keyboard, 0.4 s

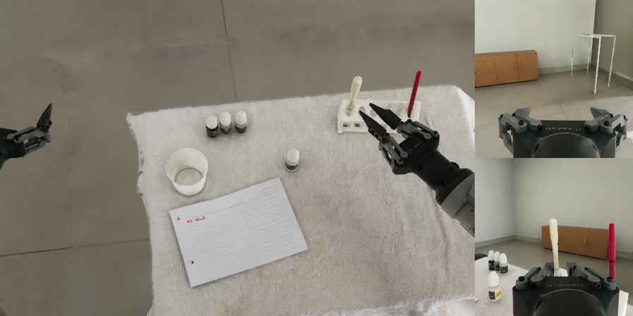R 217 863 500, -62 9 78, 78 -1 62, 21. L -359 862 523, 15 27 95, 99 2 -16, 102. Camera 957, 0 90 43, 100 0 0

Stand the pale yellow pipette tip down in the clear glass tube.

R> d35 r14 s44 z54
